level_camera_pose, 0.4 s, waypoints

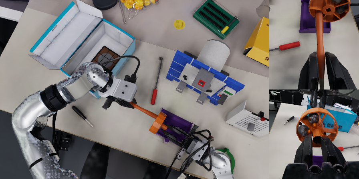R 96 709 82, -84 -1 55, 53 -23 82, 13. L -6 701 155, 63 71 -32, -45 0 -89, 12. Camera 807, 0 96 28, 100 0 0
R524677270416499555553477582013 L498675289563571468455500411012

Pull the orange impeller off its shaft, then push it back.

R524678271416500555553477582000 L495675291563571470456501410000
